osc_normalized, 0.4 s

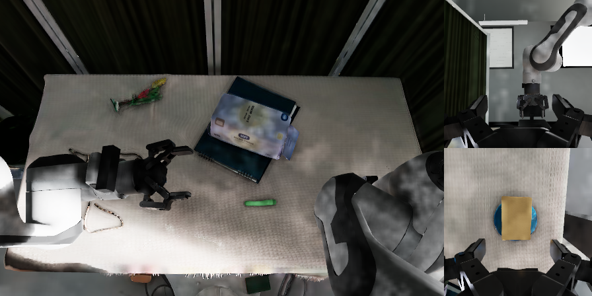R 347 -313 143, 0 -5 -100, -100 -7 0, 85. L 387 80 260, 5 -94 33, -100 -6 0, 85. Camera 202 7 857, 38 1 -93, 7 -100 1

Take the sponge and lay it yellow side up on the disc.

[0.000, -0.001, -0.002, 0.000, 0.000, 0.000, -1.00, 0.000, 0.000, 0.000, 0.000, 0.000, 0.000, -1.00]
